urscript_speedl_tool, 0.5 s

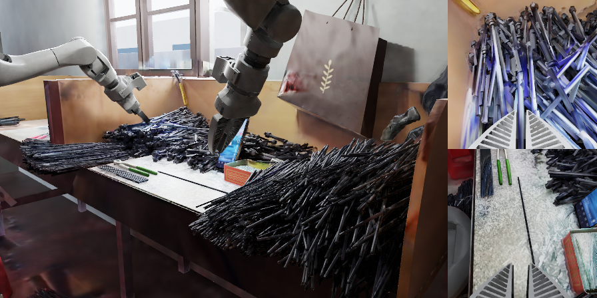R -17 186 843, -33 85 41, 78 0 63, 17. L -312 207 1427, 34 67 66, 62 38 -69, 8. Camera 314, 0 22 98, 100 0 0

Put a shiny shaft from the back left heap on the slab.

speedl(in_tool([0.000, 0.000, 0.000, 0.00, 0.00, 0.00]), a=5) # right
rq_move(217) # right
speedl(in_tool([0.002, 0.000, 0.000, -0.01, -0.01, 0.01]), a=5) # left
rq_move(255) # left
